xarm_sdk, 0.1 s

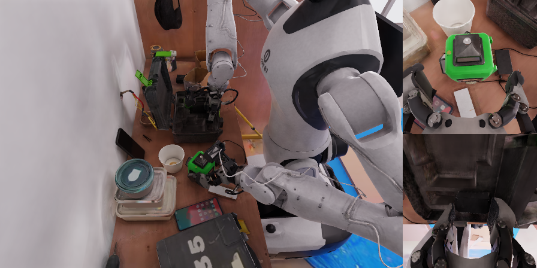R 273 -130 84, 16 1 -99, -2 -100 -1, 55. L 303 149 94, 63 -58 -51, -68 -73 0, 120. Camera 357 592 790, -4 -65 -76, -100 6 0
right.set_servo_cartesian([272.8, -129.9, 84.0, -179.2, -9.1, -1.1])
right.set_gripper_position(391)
left.set_servo_cartesian([303.3, 148.7, 94.2, -179.5, -59.6, -43.3])
left.set_gripper_position(848)

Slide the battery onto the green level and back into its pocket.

right.set_servo_cartesian([276.9, -132.0, 78.4, -179.6, -2.9, -2.0])
right.set_gripper_position(320)
left.set_servo_cartesian([283.7, 162.2, 116.4, -180.4, -60.0, -42.8])
left.set_gripper_position(849)
